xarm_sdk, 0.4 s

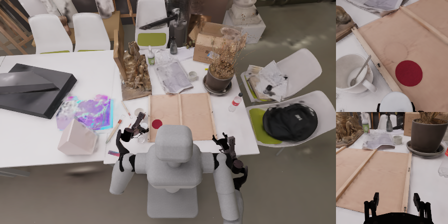R 249 -336 162, 93 23 -29, 23 -97 -3, 71. L 359 224 75, 53 -33 -78, -54 -84 -1, 59. Camera -181 23 1357, 47 0 -88, -1 -100 -1
right.set_servo_cartesian([248.7, -336.5, 162.0, -174.0, -72.8, 7.5])
right.set_gripper_position(850)
left.set_servo_cartesian([359.3, 223.6, 75.2, -179.4, -38.8, -32.7])
left.set_gripper_position(714)

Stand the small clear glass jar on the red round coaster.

left.set_servo_cartesian([411.5, 134.0, 61.7, -179.7, -39.7, -35.0])
left.set_gripper_position(530)
